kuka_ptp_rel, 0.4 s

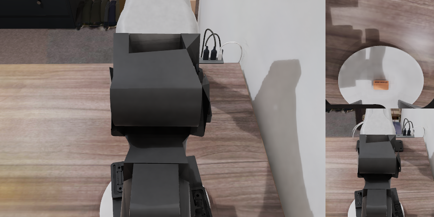R joints -1 114 89 -66 0 -9, 325 -10 60, -2 0 -100, 15 -99 0, 64. Camera 552 1 466, -70 0 -72, 0 100 0

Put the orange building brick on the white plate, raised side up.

PTP_REL {A1 -0.12, A2 -2.73, A3 -1.70, A4 -1.11, A5 0.00, A6 -0.12}
